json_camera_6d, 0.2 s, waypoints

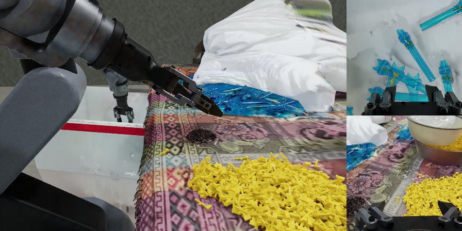R 50 -17 446, 75 40 53, 43 32 -85, 90. L -235 59 1366, 5 85 52, 94 14 -32, 51. Camera 301, 0 -93 -37
{"right": {"position": [0.050, -0.017, 0.446], "rotation": [0.509, -0.858, -0.066, 0.428, 0.319, -0.845], "gripper": 0.090}, "left": {"position": [-0.235, 0.059, 1.366], "rotation": [0.344, -0.501, 0.794, 0.938, 0.141, -0.317], "gripper": 0.051}}

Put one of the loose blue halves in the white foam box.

{"right": {"position": [0.050, -0.017, 0.446], "rotation": [0.509, -0.858, -0.066, 0.428, 0.319, -0.845], "gripper": 0.090}, "left": {"position": [-0.228, -0.027, 1.317], "rotation": [0.337, -0.497, 0.799, 0.939, 0.124, -0.320], "gripper": 0.052}}
